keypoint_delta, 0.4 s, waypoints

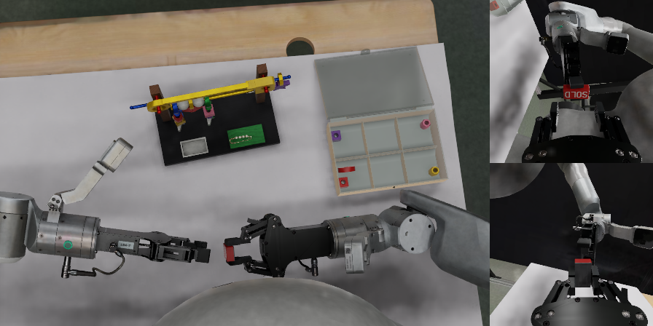R -11 971 60, -96 -23 -14, -7 -26 96, 19. L -66 964 60, 98 17 -12, 14 -96 -25, 46. Camera 1190, 0 98 19, 100 0 0

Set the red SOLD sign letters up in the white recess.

R500500500499495519502505482 L518499498502502499497510502
